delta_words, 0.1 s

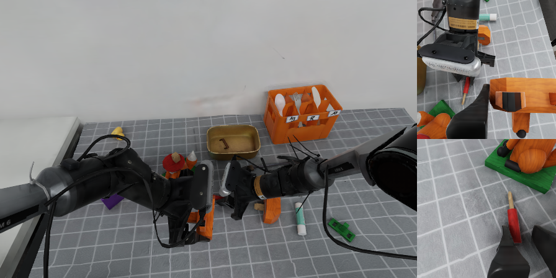R 18 599 308, -68 71 19, 26 -1 97, 31. L -24 471 199, 55 83 2, -9 9 -99, 82. Camera 616, -3 75 66, 100 3 0

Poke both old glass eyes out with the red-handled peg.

R tipaway 0 close 5 L right 0 close 41
